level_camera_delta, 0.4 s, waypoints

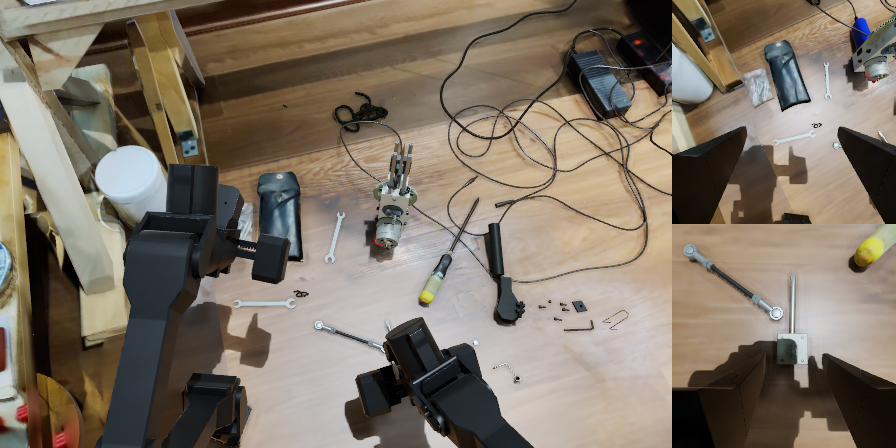R 112 872 194, -12 91 40, 96 0 28, 51. L -154 692 337, 11 87 49, 98 0 -22, 86. Camera 910, -1 88 47, 100 1 0

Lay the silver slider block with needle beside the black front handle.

R497518509499500500501 L500500500500500500501
